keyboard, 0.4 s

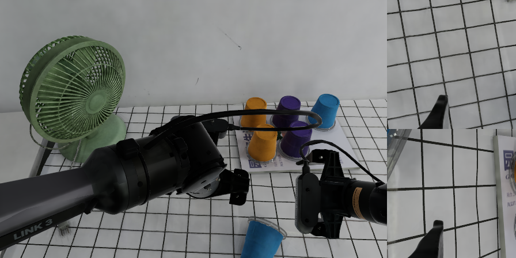R 198 494 279, -32 75 58, 7 -59 80, 94. L 9 438 260, 10 92 38, 98 -3 -20, 87. Camera 584, -2 74 67, 100 3 0

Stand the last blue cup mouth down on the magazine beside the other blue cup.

R> a19 f1 s39 i3 q8 l13 z3 L> a8 r5 w7 q2
